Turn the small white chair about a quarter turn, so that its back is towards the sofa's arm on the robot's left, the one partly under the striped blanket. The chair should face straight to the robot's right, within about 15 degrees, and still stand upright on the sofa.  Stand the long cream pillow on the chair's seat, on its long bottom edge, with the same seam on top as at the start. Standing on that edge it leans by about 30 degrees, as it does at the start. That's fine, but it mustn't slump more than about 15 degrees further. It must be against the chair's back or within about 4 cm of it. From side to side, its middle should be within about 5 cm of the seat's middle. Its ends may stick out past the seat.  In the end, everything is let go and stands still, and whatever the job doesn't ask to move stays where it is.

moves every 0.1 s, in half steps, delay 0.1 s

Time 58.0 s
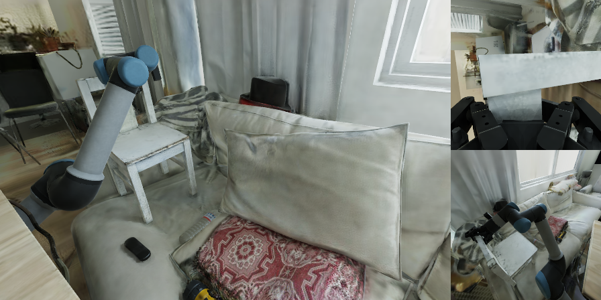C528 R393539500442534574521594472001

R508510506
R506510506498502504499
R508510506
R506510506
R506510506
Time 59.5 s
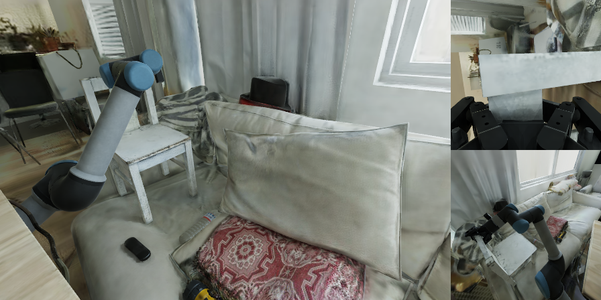C528 R394540502442533574518594472001

R504506500
R504508500
R504506500
R504508500
R506508502
R504508500
R506508502
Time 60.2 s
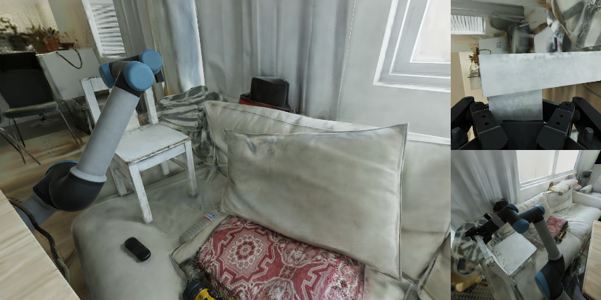C528 R394540502442533574518594472001

R504508500
R506508502
R504508500
R506508502
R504508500
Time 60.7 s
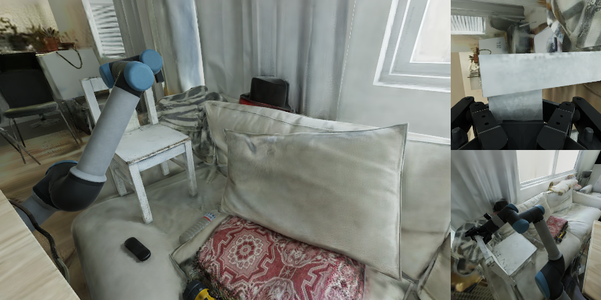C528 R394540502442533574518594473001

R506508502
R504508500
R506508502
R504508500
R506508502
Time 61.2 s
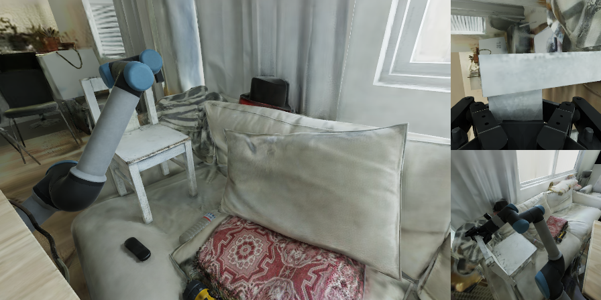C528 R394540502442533574518594473001

R504506500
R506508502
R504506500
R504506500
R504506500498502500540
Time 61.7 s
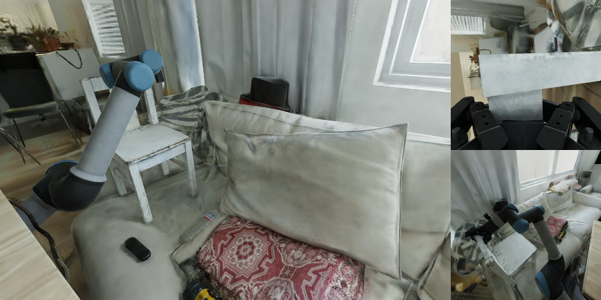C528 R394540502442533574518595473001

R504506500498502500540
R504506500498500502540
R504506500500500502540
R502502500500500502540
R500502500500500500540
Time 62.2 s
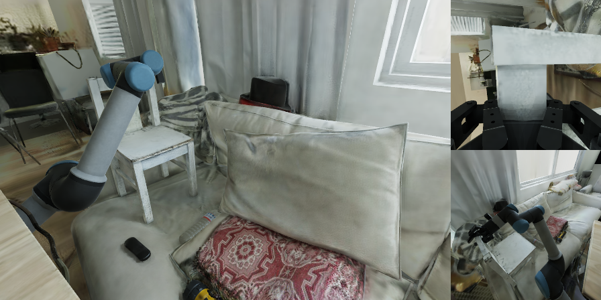C528 R395541502442532575517595472046

R500502502498500500539
R498498500500500500528
R498498500500500500516
R498500500500500500505
hold
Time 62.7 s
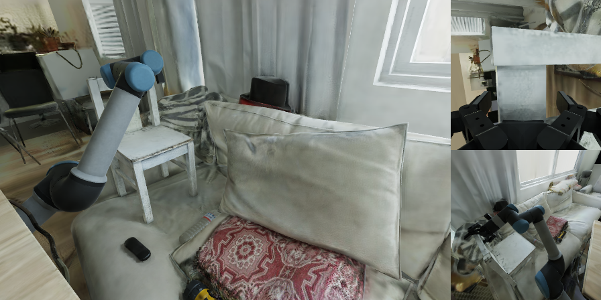C528 R395541502442533574517594472085

hold
hold
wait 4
R512506504
R522508506500504500500
R520504504
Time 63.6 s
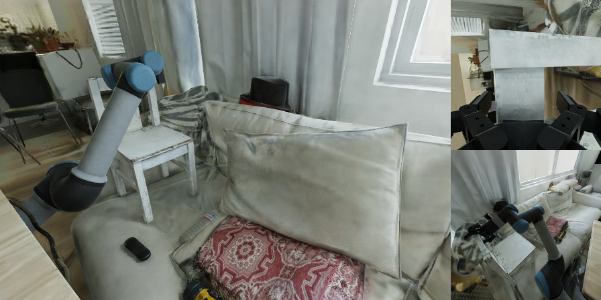C528 R396542503442533574517594471085

R520500496500506500500
R526498491500508502500
R530498491502508500500
R528496487502510500500
R528492485504510500500
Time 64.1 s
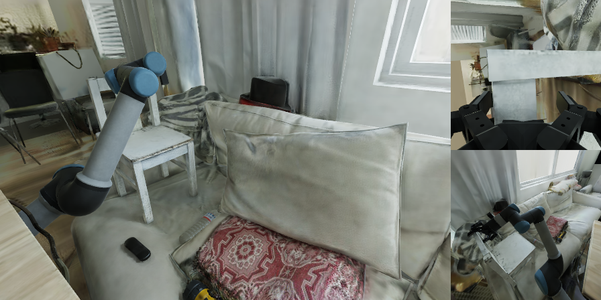C528 R401542502446532577515595471085

R530490481504512500500
R526492485502508500500
R522494480502508500500
R520494476502506500500
R521492472504508500500
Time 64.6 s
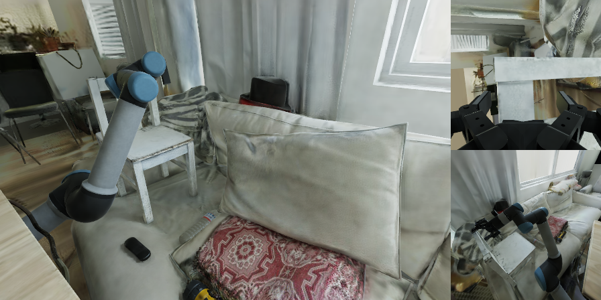C528 R406540498452531582513595472085

R519494474502506500500
R518496478502506500500
R514496482
R514498482502504500500
R512498482
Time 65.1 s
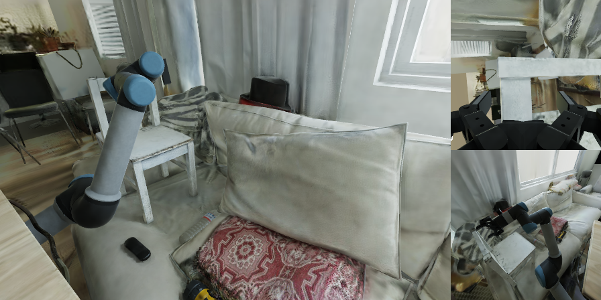C528 R409539494455530584512595473085

R512498482500504500500
R510496486
R508494486500504498500
R508496486
R508496486
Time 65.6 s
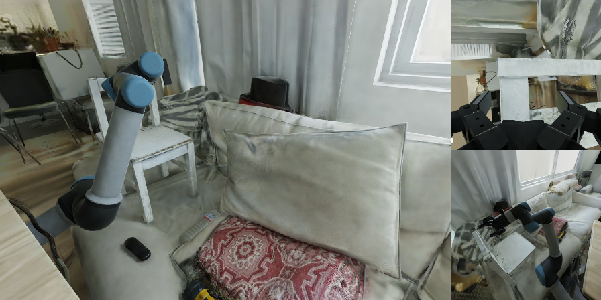C528 R411539491457530585513595473085

R508498488
R508496490502502500500
R506494490
R506494490
R504496490
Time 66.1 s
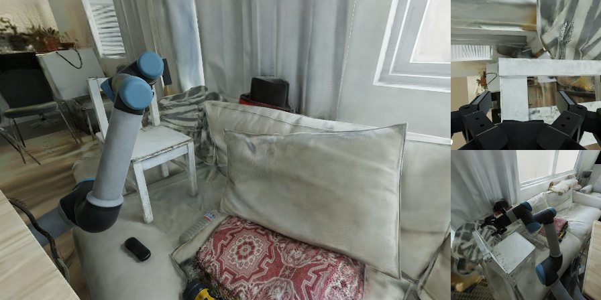C528 R412539489458529586512596473085

R504494490
R502494492500502500500
R504494492
R502494492
R504496492502502498500
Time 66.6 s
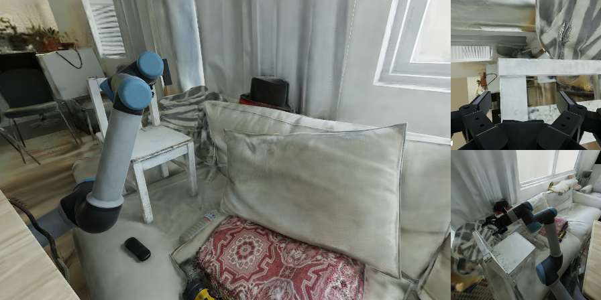C528 R413539488458529586512596473085

R504494492
R506494492
R506496492
R504494490
R502492490
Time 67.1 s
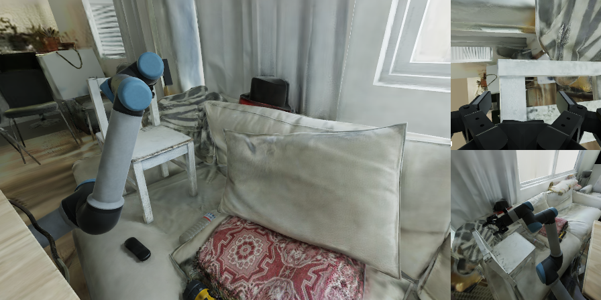C528 R414539487459529586512596473085

R500492492
R498492494
R498492496
R500492496
R500494496
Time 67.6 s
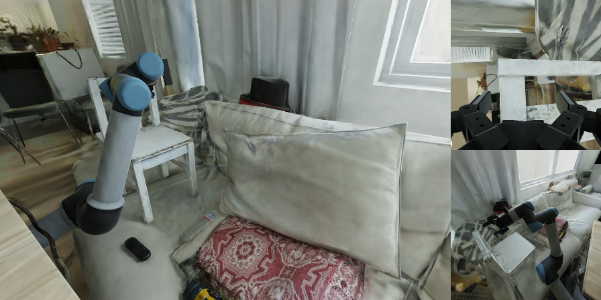C528 R414539486459529586512596474085

R500494498
hold
hold
hold
hold
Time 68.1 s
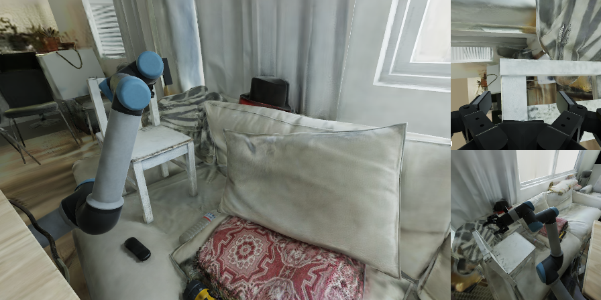C528 R414538486459529587512596474085

R502502498498502498500
R510512500496504496500
R524526503492508490500
R540542505488510486500
R558558503482512480500
R572570502479514476500
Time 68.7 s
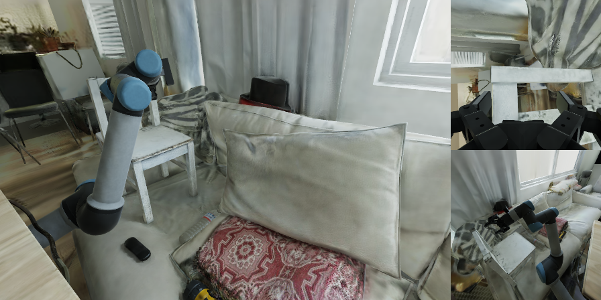C528 R419542486466536587518593468085

R586576498475518471500
R598578492473522467500
R612580486471524465500
R622578479469528463500
R633574471467530461500
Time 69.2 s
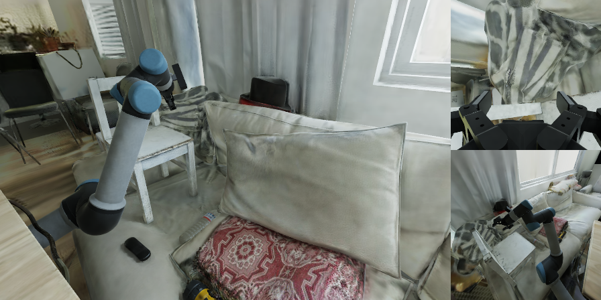C528 R440559484492559580532578446085

R639566461467532459500
R641560453465532459500
R641548443467536461500
R639538435467538461500
R634522427469538461500
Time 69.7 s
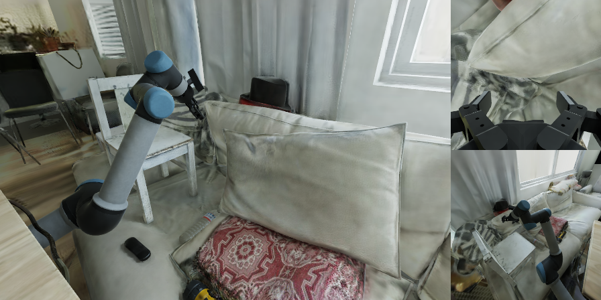C528 R471571473533574558534548419085

R626516423469538463500
R616508418471538465500
R602496418471536467500
R590490418473536469500
R576486422477534472500
